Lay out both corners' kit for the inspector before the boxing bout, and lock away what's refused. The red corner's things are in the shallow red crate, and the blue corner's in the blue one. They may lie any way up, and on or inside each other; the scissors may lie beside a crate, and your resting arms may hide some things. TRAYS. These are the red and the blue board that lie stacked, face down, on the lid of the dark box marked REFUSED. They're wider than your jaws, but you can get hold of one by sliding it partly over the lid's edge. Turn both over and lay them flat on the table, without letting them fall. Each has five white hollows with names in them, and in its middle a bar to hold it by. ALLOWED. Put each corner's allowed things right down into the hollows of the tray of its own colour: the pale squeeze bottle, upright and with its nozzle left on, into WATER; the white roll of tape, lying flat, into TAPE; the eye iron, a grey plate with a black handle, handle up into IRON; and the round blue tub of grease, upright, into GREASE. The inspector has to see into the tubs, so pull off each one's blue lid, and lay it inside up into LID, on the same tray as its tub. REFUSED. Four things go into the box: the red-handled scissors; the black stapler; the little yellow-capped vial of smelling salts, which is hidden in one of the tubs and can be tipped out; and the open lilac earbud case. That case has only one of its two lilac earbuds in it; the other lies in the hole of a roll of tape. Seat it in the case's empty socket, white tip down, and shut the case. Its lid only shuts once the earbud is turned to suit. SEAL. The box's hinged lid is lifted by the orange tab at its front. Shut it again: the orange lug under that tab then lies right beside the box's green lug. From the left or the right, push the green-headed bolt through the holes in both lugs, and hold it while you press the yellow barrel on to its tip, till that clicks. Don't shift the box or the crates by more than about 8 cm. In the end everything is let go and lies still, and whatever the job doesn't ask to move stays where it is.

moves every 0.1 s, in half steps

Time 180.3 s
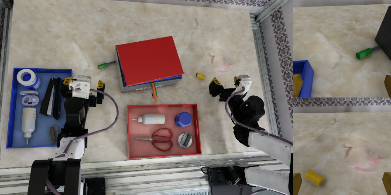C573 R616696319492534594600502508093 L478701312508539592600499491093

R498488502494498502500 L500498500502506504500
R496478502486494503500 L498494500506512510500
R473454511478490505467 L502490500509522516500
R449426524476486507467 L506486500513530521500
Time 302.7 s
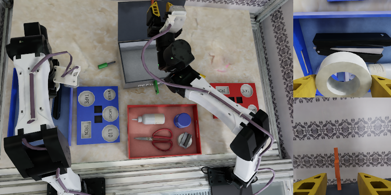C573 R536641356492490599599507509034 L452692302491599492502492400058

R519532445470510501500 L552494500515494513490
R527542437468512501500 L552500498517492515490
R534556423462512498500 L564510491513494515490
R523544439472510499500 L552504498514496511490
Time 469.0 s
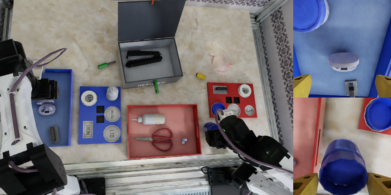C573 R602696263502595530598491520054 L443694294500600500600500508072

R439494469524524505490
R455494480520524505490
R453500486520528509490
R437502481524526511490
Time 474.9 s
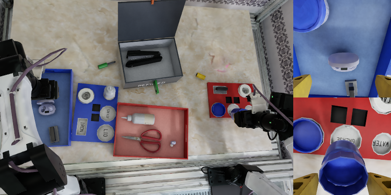C573 R635698280506596526598490515054 L443694294500600500600500508072

R510492544510482506490
R506486544514484505490
R502484540516488505490
R498484536516490505490
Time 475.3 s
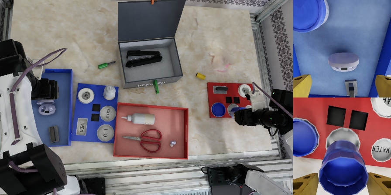C573 R636701282503597524598492519054 L443694294500600500600500508072

R497488532516492505490
R495494526514494505490
R495498522512494503490
R493500516510496504490
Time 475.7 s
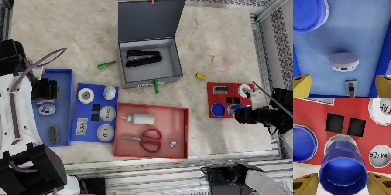C573 R637701284503596527598491519054 L443694294500600500600500508072

R493500512508496504490
R493496512508496504490
R493494512508496504490
R492494510508496504490
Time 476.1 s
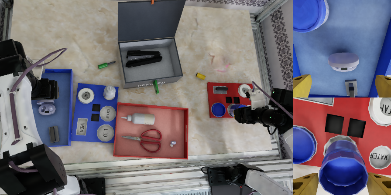C573 R637701285503596528598491519054 L443694294500600500600500508072

R492494510506496504490
R494494508506496504490
R496494506506496502490
R498494504
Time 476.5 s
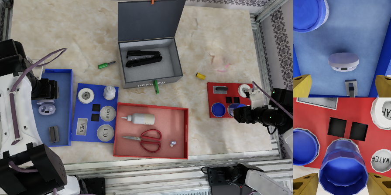C573 R636701286501596530597493521054 L443694294500600500600500508072

R500496502
R500494500
R500494500
R500496500
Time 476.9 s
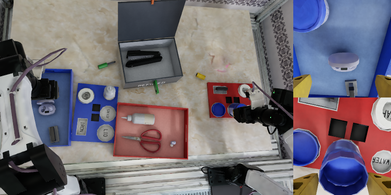C573 R636701286501595530597493522054 L443694294500600500600500508072

R500496500
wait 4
R500502502
R498502504498500500490
R498508504
R500514504
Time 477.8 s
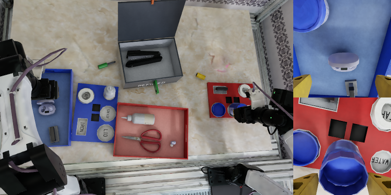C573 R636701286501595531597492521054 L443694294500600500600500508072

R500520504
R500524502
R500522502
R500516502
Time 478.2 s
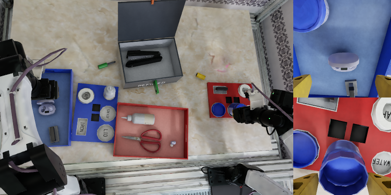C573 R636702286501595532597492521054 L443694294500600500600500508072

R502514496
R504514490
R503514484
R501510482
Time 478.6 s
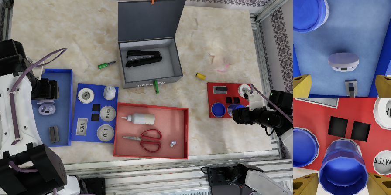C573 R636704285501595531597492521054 L443694294500600500600500508072

R500506490488500499490
R498506494478498499490
R498506498466498498490
R500508498460500498490
